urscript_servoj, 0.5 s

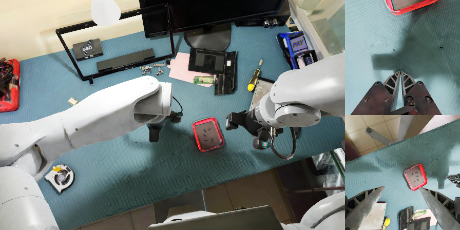R joints 49 -59 -90 -132 -2 -8 11, 243 -189 110, 0 21 -98, 31 93 20, 78. L joints 32 -59 1 -99 11 57 -67, 323 52 12, 1 0 -100, -98 21 0, 2. Camera 110 29 824, 29 -4 -96, -15 -99 0
servoj([0.8493, -1.0300, -1.5650, -2.3016, -0.0321, -0.1335, 0.1978]) # right
rq_move(1) # right
servoj([0.5525, -1.0340, 0.0129, -1.7226, 0.1896, 0.9902, -1.1764]) # left
rq_move(249) # left

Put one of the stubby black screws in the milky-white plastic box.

rq_move(0) # right
servoj([0.5041, -1.0163, 0.0118, -1.7751, 0.1836, 1.0196, -1.2222]) # left
rq_move(255) # left
